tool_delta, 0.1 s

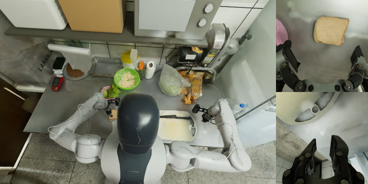R 552 1016 350, 0 100 -1, 63 1 78, 30. L -224 1062 453, 19 97 14, 24 10 -97, 113. Camera 1167, 1 86 51, 100 -1 0

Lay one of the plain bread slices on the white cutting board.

R500500500500500500501 L497514542488477517499
